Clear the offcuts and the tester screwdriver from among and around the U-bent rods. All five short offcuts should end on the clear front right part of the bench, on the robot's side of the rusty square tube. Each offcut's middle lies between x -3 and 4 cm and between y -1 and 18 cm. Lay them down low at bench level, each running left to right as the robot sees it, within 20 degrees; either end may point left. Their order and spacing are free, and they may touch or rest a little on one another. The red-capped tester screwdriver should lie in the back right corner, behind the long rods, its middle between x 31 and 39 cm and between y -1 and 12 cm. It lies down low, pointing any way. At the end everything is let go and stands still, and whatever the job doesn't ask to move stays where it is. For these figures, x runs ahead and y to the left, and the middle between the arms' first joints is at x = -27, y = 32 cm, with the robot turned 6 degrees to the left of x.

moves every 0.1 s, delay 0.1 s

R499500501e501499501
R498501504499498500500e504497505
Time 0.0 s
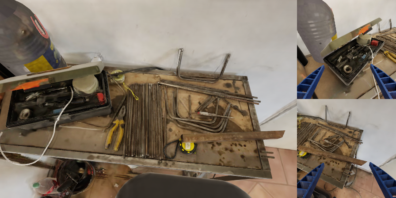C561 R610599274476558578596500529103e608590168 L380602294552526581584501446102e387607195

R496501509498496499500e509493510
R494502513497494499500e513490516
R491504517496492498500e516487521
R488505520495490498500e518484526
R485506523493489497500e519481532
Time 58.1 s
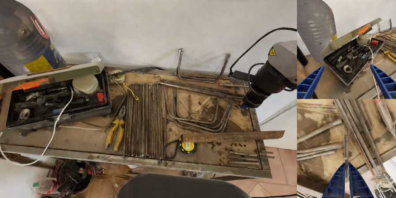C561 R598645324500600500562500578007e597558263 L380602294552526581584501446102e387607195

R501495501
hold
hold
hold
R498499499e501499498
R494498495500498501493e503497496
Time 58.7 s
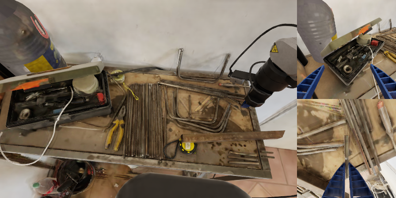C561 R598644324500600499561500579007e597556262 L380602294552526581584501446102e387607195

R487496489499496502493e505494492
R482493485499495502493e506491489
R477491479499493503493e507489485
R474489474499491503493e509488482
R472489470499490502493e510489480
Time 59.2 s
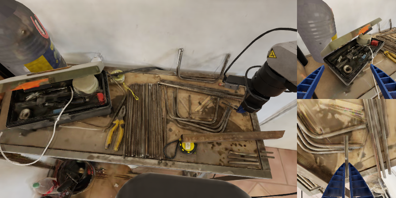C561 R589641315497600497553504585007e599553257 L380602294552526581584501446102e387607195

R470488466499488502493e511490479
R470488463500487502493e511490477
R472489462501487501493e511492477
R474490461501486500493e511494477
R477491461502486500493e511496478
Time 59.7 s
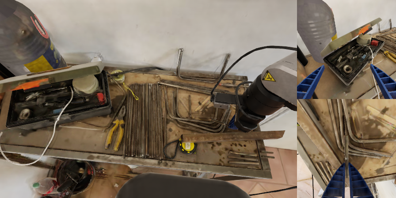C561 R573636295497600496530505595007e605549245 L380602294552526581584501446102e387607195

R481493464502487499493e511497479
R485495467503487499493e509499481
R489497471503489499493e509500483
R492498476503491499493e507501486
R494499483502493499493e505501491
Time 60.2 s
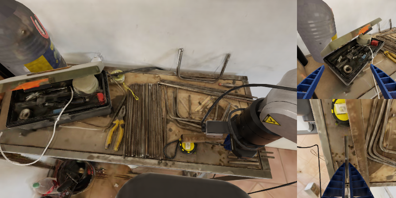C561 R567635281499600499513501599007e609548238 L380602294552526581584501446102e387607195

R496499490501496499493e503501495
R499499496e501500497
hold
hold
hold
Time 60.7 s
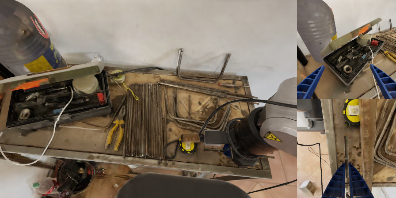C561 R566635279501600500509500600007e609548236 L380602294552526581584501446102e387607195

hold
R499506500
R499511500
R501515499
R501515499
R501515498
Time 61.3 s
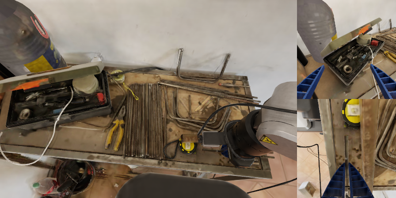C561 R566640279500600500509500600007e609549237 L380602294552526581584501446102e387607195

R500515498
R500515498
R500515498
R501515498
R501515498
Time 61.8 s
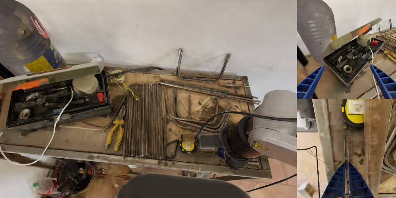C561 R566647279500600500509500600007e609549240 L380602294552526581584501446102e387607195

R501515499
R500514499
R500510498
R500506498
R500503499500500500514
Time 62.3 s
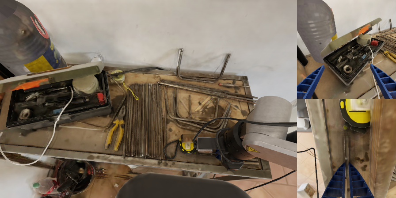C561 R566652279500600500509500600007e608550242 L380602294552526581584501446102e387607195

R501501499500500500505
hold
Re497496500
Re497496500
hold
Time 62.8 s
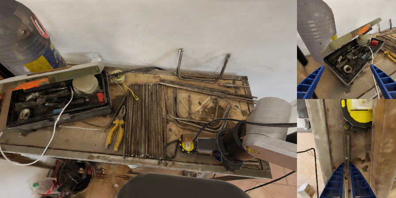C561 R566652279500600500509500600012e608550242 L380602294552526581584501446102e387607195

hold
R500495500
R500489500
R499485502
R499485503
